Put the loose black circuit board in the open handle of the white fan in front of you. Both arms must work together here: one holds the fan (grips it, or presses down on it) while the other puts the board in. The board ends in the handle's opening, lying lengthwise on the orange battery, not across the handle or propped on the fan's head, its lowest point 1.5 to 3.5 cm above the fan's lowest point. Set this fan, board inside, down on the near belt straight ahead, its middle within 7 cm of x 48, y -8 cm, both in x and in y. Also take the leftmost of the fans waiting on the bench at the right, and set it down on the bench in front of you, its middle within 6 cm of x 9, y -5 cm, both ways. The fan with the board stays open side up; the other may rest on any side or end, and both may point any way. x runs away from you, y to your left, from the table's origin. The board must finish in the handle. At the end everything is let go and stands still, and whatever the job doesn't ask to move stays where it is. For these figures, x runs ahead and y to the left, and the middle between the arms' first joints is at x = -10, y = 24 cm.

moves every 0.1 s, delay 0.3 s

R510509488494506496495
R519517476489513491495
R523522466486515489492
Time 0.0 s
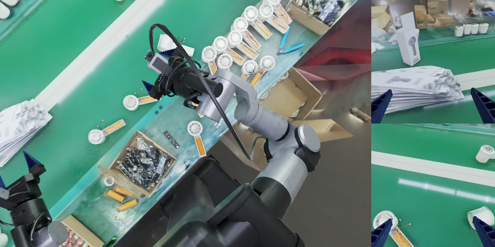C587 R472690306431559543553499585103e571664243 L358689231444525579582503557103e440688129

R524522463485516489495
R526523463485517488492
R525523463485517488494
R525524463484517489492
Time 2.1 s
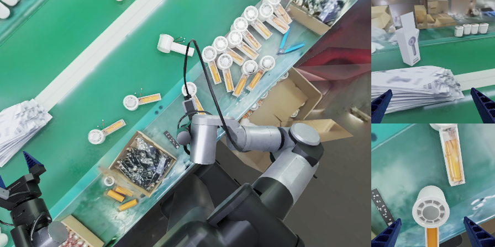C587 R507726259493598520595501530081e573663242 L358689231444525579582503557103e439687129

R502523500500500499492 Le484495484
R502517499
R501509500500500500460
R501503499500500500460
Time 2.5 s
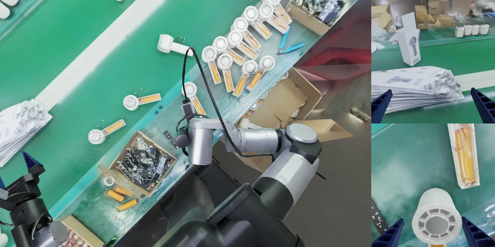C587 R507735257494598519596500529073e573663241 L357689231443524579582503558103e437687127

R501501500500500500460
R501501500500500499460
R501501499500500500460
R501501499500500500460
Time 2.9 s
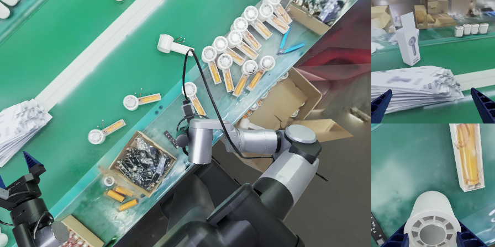C587 R507737257494598519596500529052e573663240 L357689231444525579582503557103e436686125

R499486501 L518504504501504500494
R497472501 L536507509503508500494
R479461512500502500490e479492532 L552511513504511500488e511499477
R466460518499504500490e462493543 L558512513504512501491e510497476
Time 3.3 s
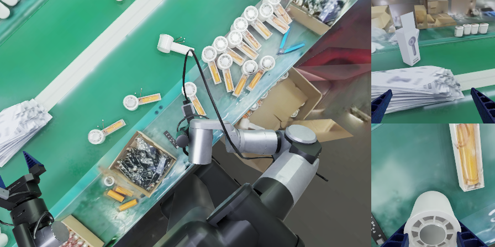C587 R507734257495598518596500529052e570663244 L362690232446523581584502555100e437686122

R453466527500505501490 L562514514503513501487
R450475527498507500490 L561514514504512501491
R445480526497508500490e440493532 L560513514504512500488
R445482526497508500490e442482531 L560515514503513500492
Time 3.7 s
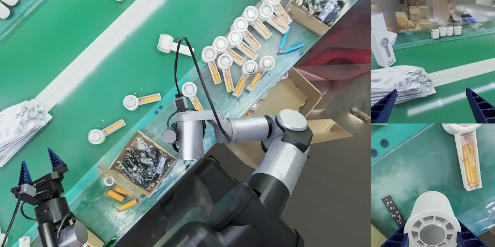C587 R493720264496599516597500523052e557660256 L385695238461517590592501540085e442686116

R446484528498507499490 L560513514504513501487
R445485527497507499490 L561514514504512500491
R446487525497507500490 L561515514504512500487
R446489526497507500490e446471510 L560515514504513501491
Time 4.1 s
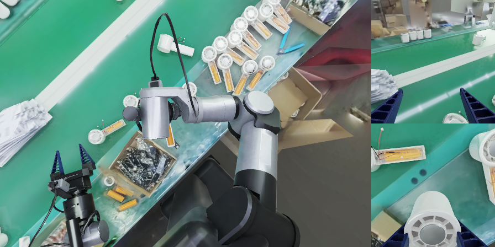C587 R471713274498599512599500512052e534656265 L410699243477511597597500523070e444685112

R452491523497506499490e451467507 L554513512503512501489
R458491523499506499490 L548511511502510501493
R468494516499505499490 L537508509502508501493
R475495512499503499490 L530506508502506500500
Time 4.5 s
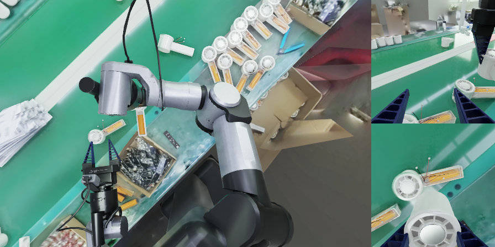C587 R453709283499600509600501504052e515649268 L431704248492506600600499508057e444685113

R488498507e486485499 L515504504501503500500
R497499502e497491502 L505502502
R502500502
hold
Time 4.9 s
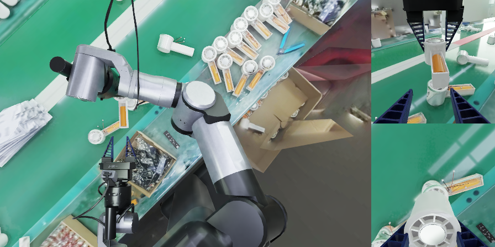C587 R442707287500600506600500500052e503642267 L443707250501504600600500499050e443686115

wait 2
L500500512
L500501523
L500500527500500500493
L499502525500499500493
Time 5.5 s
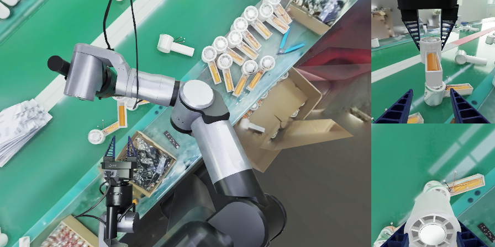C587 R442707288500600507600500500052e502640267 L443707252501504600600500499050e443687118

L499501520500499500494
L498501515
L498501508500500501460
L499501503500500501460
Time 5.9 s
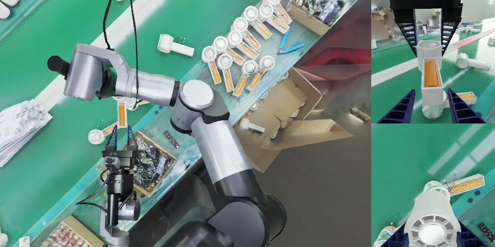C587 R442707288500600507600500500052e502640267 L443707262500503600600499500043e444688125

L499500500500500500471
L499500500500500500476
L499500500500500500476
L499500500500500500476
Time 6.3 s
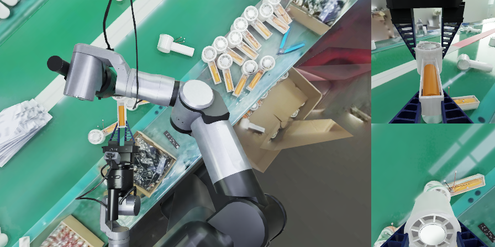C587 R442707288500600507600500500052e502640267 L443707264500503600600500500024e444688128

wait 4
R501500500500500500530
R501499500500500500530
R500484501500501501526
R501470501500501501507
R515476490499494502492e524486515
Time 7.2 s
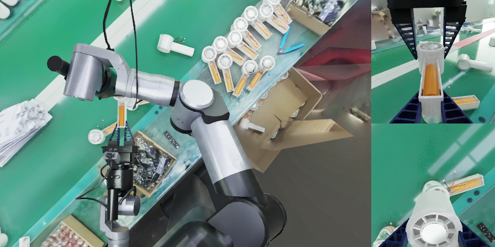C587 R443706288501600507600499500077e503639268 L443707264501503600600500499023e444688128

R531491476497487502492e543494518
R544513469497483500485
R542523463495482501489
R540531460494481502485
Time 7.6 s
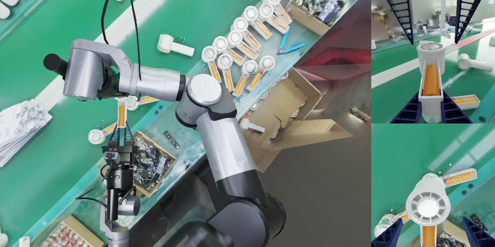C587 R450699283499600504600501509074e511638271 L443708264501503600600500499023e444688128

R536534461495481502490e541505502
R534538460495481501488e535504500
R533539461495481501492
R528537464495483501491
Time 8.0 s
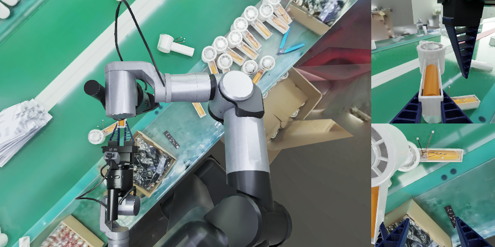C587 R465711268497600496593504536055e528643273 L443707264501503600600500499023e444688128

R525533468496486501494
R519525476497489501494
R515519481497492500500
R506510491499497500500
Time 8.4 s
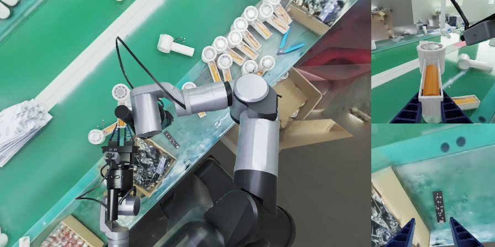C587 R477725253497599490581508558044e539646272 L443707264501503600600500499023e444688128

R502504496
R498500499
hold
hold
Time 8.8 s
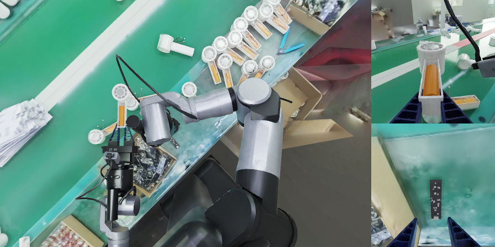C587 R481730249499599487577509564040e541648270 L443707264501503600600500499023e444688128

hold
hold
hold
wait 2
R501504499511500503500
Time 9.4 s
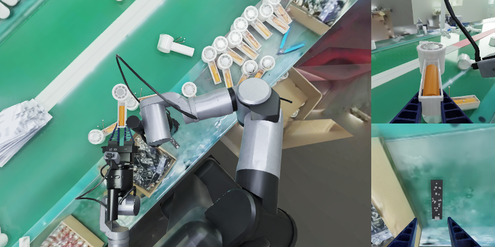C587 R480731249497600491577508563040e542649270 L443707264501503600600500499023e444688128

R502507499522501505500
R505511492513499502489
R502515492502498500489
R501523500500499500493
R502528500
R503524500
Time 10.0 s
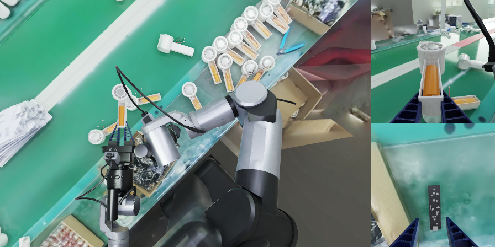C587 R481734248494600506577501564031e542652268 L443707264501503600600500499023e444688128

R502517500
R501511501
R502507500
R501503500500501499470
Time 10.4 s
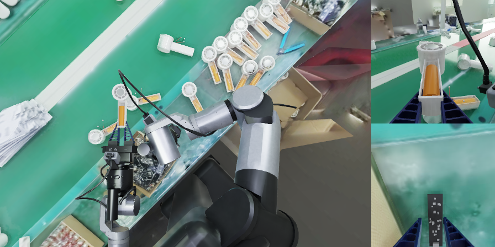C587 R481743248494600506577501564029e542655266 L443707264501503600600500499023e444688128

R501501500500501499470
R501501501500500500481
R501501501500500500481
R501500501500500500481
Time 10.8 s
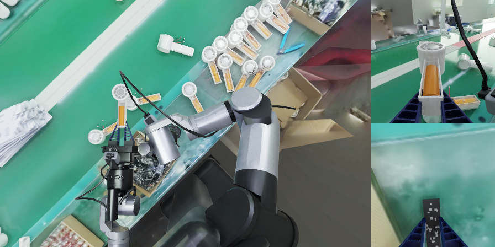C587 R481745248494600506577500564019e542656266 L443707264501503600600500499023e444688128

R499485502
R498470503
R489452509501504501490
R485443513501507500490e489482511
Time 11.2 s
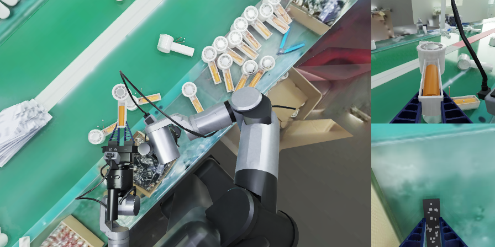C587 R482741248495600506577500564019e541654267 L443707264501503600600500499023e444688128

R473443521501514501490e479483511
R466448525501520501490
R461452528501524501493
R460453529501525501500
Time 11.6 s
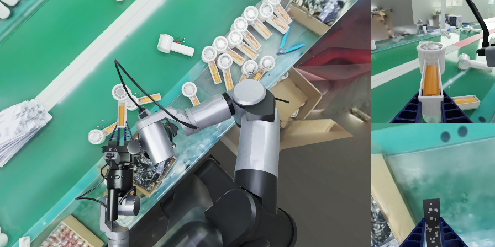C587 R475720253496600507586500551004e535648271 L443707264501503600600500499023e444688128

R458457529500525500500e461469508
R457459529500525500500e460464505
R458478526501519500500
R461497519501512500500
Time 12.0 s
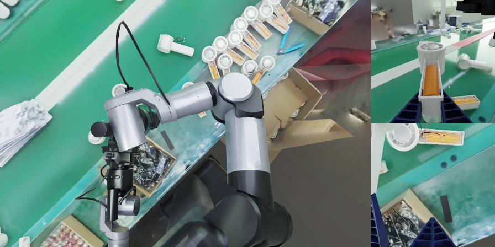C587 R458702264499600508598500517000e521641273 L443707264501503600600500499023e444688128

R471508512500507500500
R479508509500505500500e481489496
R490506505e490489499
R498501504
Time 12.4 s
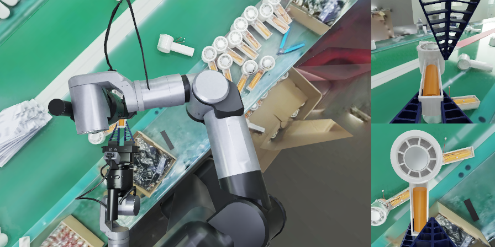C587 R444700271499600509600501502000e509634272 L443707264501503600600500499023e444688128

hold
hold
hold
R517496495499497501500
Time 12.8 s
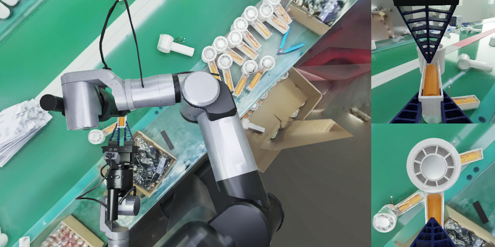C587 R442701272500600509600500500000e509632272 L443707264501503600600500499023e444688128

R533493491498495503500
R545504481496489506500
R550515473494483509500e572501510
R551528467493479511500e576503502
R547534467493478512500
R545539465493479511500
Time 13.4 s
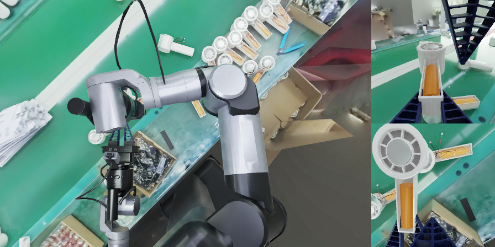C587 R461704264488599501598512518000e531633275 L443707264501503600600500499023e444688128

R543541467493481511500
R528544472495487507500
R516546478497493503500
R502537483498497502500
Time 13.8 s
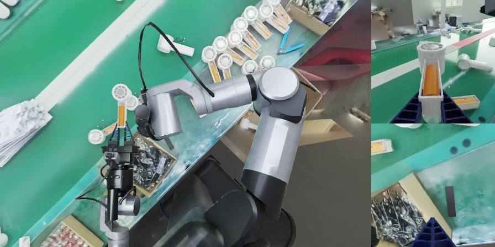C587 R475717252473596488586529542000e551635273 L443707264501503600600500499023e444688128

R500530490
R497515496
R500506498e500509497
Re501505497
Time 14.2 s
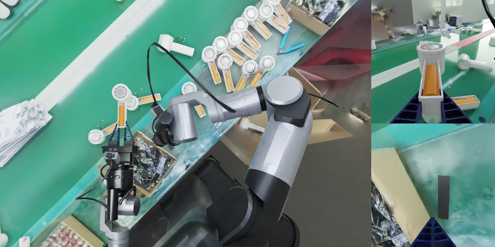C587 R478733246471594484582533546000e557641269 L443707264501503600600500499023e444688128

hold
hold
hold
R497510499
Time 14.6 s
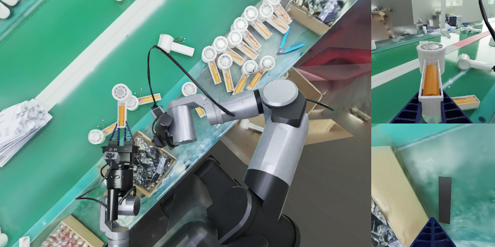C587 R478734245471594484582533546000e556644268 L443707264501503600600500499023e444688128

R495520497
R496522495
R497519496
R497513498
R499509498
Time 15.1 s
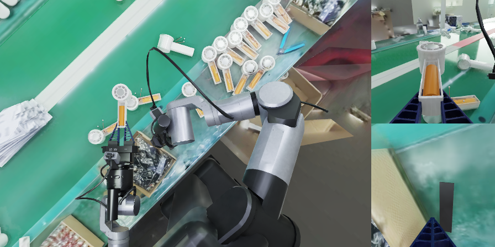C587 R476740245471594484582533546000e555647267 L443707264501503600600500499023e444688128

R499506499
R499505498
R503503501
R508501504
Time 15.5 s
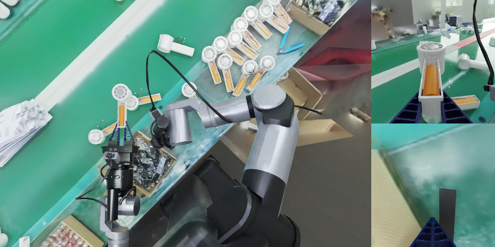C587 R476744244471594484582533546000e554650266 L443707264501503600600500499023e444688128

R512501506
R512500506
R512500506
R512501507
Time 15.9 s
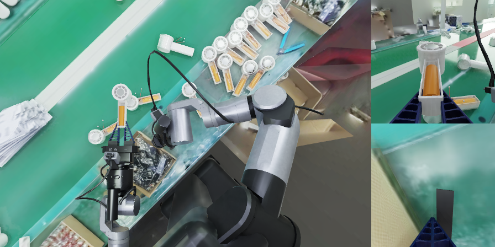C587 R477745245471594484582533546000e555650266 L443707264501503600600500499023e444688128

R512501506
R512501507
R508488505504500498514
R503474504508501497508
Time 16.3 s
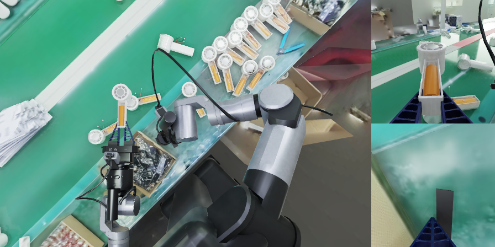C587 R481744247471594483582534546000e558647266 L443707264501503600600500499023e444688128

R497471503517501497520
R499476506524502495514e489514498
R499480500525501494526e479528495
R499482501525502494519
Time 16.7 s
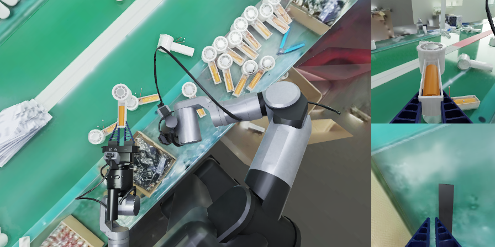C587 R484738251476597499585522548013e557646266 L443707264501503600600500499023e444688128

R499489498514500497511
R499496495503499500500
hold
hold
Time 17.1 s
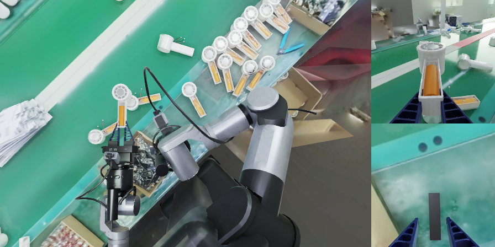C587 R484731252483594529587500549039e551654265 L443707264501503600600500499023e444688128

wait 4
R502510501498500499500
R504519502496500498500
R506526502497501497500
R504528502
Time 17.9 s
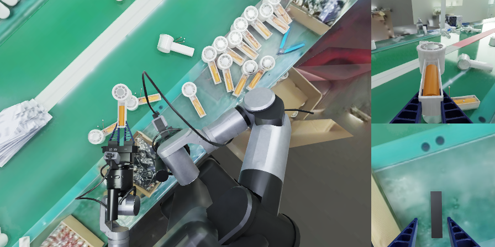C587 R484732252483594529587501549039e550655264 L443707264501503600600500499023e444688128

R502523499
R502517499
R499510499
R499507499
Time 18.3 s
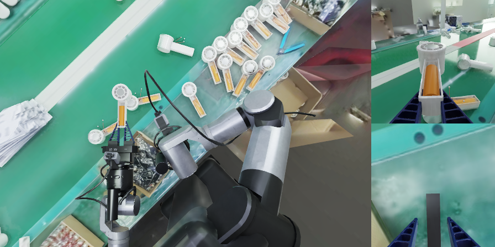C587 R486742253486595527587500549039e550657263 L443707264501503600600500499023e444688128

R499504500
R500503499
hold
hold
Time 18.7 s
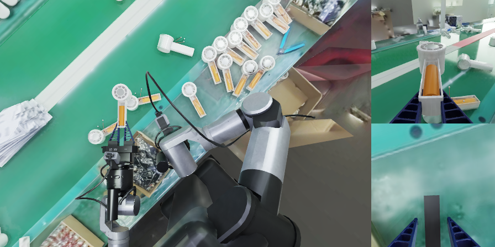C587 R486745253486595526587500549039e550658262 L443707264501503600600500499023e444688128

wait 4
R500501500499500500494
R500501500499500500494
R500501500499500500462
R500501500500500500465
R500500499500500500478
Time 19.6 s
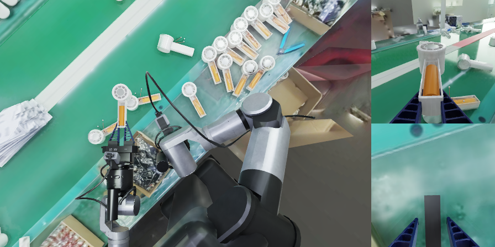C587 R485745253486596526587500549035e550658262 L443707264501503600600500499023e444688128

R501499500500500500481
R501499499499500500481
R501500499500500500481
R500500500
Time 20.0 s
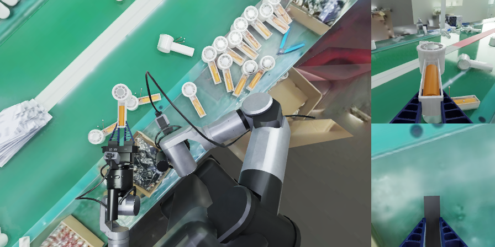C587 R485745253485595526587500549019e551658262 L443707264501503600600500499023e444688128

hold
hold
hold
R500489500
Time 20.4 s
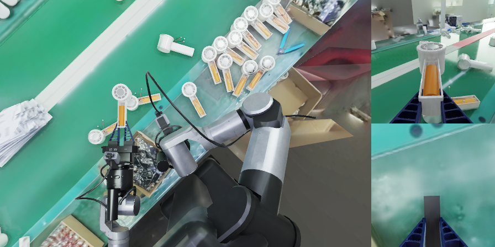C587 R485745253485595526587500549019e551658262 L443707264501503600600500499023e444688128

R499478501
R492460507500501500490
R488449509500502500490
R477446514501507502490
R470449516501511502490
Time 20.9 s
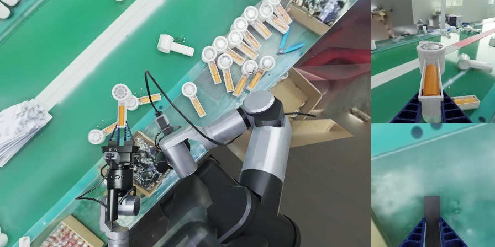C587 R485735253488596524588499548019e548654265 L443707264501503600600500499023e444688128

R462453518502513502490
R459456521502515501490
R459458521501517501490e451477511
R458458522501517501490e453469510
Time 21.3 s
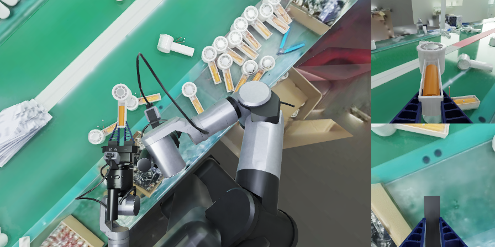C587 R476717258491596527593499536019e538649270 L443707264501503600600500499023e444688128

R458463523501515500490
R457468520501515500490
R461486517501512501490
R464501514500507501490e470483495
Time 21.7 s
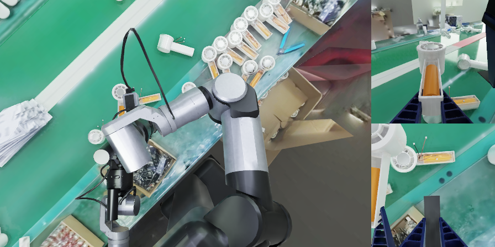C587 R459702266497596529599499514019e520642272 L443707264501503600600500499023e444688128

R475509510500504499490e479484497
R481506510501503499490
R491504504
R498501503
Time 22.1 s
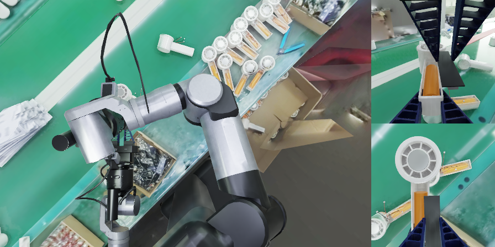C587 R445699271500596529600500501019e507637271 L443707264501503600600500499023e444688128

R499499501
hold
R500502502
R500505504
